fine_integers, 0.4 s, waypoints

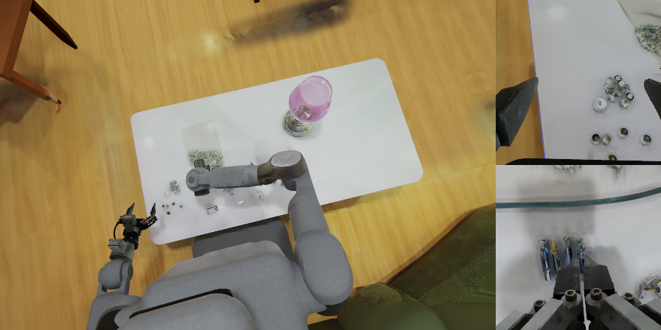R 325 65 18, 1 1 -100, 0 -100 -1, 7. L 294 335 183, 78 -20 -59, -24 -97 2, 88. Camera 193 -97 1232, 15 -3 -99, -23 -97 0
32475,6510,1834,-31351,-66,-121,655,29414,33471,18284,26781,-3095,13500,8820

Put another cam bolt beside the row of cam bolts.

32428,6898,1227,-31365,-98,-111,0,29414,33470,18283,26781,-3095,13500,8820
